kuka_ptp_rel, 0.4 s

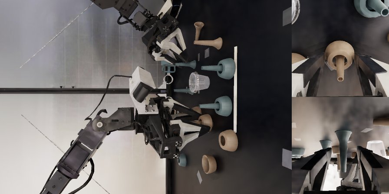R joints -46 19 35 81 41 52, 190 -80 31, -20 73 -66, -96 -26 0, 32. L joints 13 21 15 0 53 43, 95 68 23, 0 -1 -100, -87 50 -1, 36. Camera -311 7 198, 99 2 -14, -14 0 -99

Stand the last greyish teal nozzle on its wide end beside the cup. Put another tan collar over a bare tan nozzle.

R: GRIP(32.3)
L: PTP_REL {A1 0.01, A2 0.04, A3 0.17, A4 0.00, A5 -0.19, A6 0.01}
L: GRIP(25.4)
